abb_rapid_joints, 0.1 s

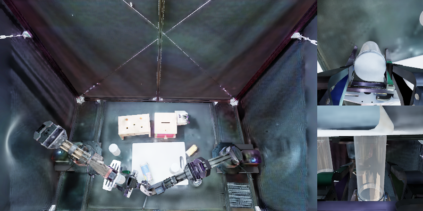R joints 22 57 -26 68 -45 -53, -134 238 65, 32 93 -16, -94 33 1, 62. L joints -30 -13 35 -1 67 164, -137 232 126, -1 0 -100, 97 -25 -1, 53. Camera -229 18 1237, 45 -2 -89, 1 -100 2
T_ROB_R: MoveAbsJ [21.8,57.0,-26.1,67.8,-44.9,-52.7], vmax, fine, tool0;
T_ROB_R: g_MoveTo 62.4;
T_ROB_L: MoveAbsJ [-29.7,-13.1,35.1,-0.6,67.2,164.1], vmax, fine, tool0;
T_ROB_L: g_MoveTo 53.1;

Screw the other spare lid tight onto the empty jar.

T_ROB_R: MoveAbsJ [22.7,52.7,-20.3,67.9,-46.0,-51.9], vmax, fine, tool0;
T_ROB_R: g_MoveTo 62.8;
T_ROB_L: MoveAbsJ [-29.7,-12.5,35.1,-0.2,66.9,163.7], vmax, fine, tool0;
T_ROB_L: g_MoveTo 12.6;
